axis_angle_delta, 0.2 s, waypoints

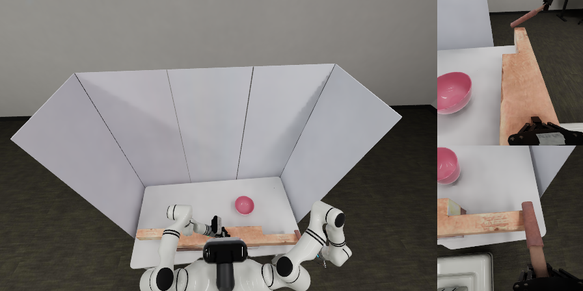R 117 -493 234, 17 -1 -98, -6 -100 0, 24. L 253 -53 157, -2 -71 -70, -100 2 0, 0. Camera -77 34 1421, 66 -4 -75, -5 -100 1

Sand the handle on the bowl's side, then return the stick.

right position: 1.8 0.3 1.1; rotation: 0.03 0.92 0.38 4.7; gripper: 0.0
left position: 0.0 0.2 -0.2; rotation: 1.00 0.03 -0.05 0.5
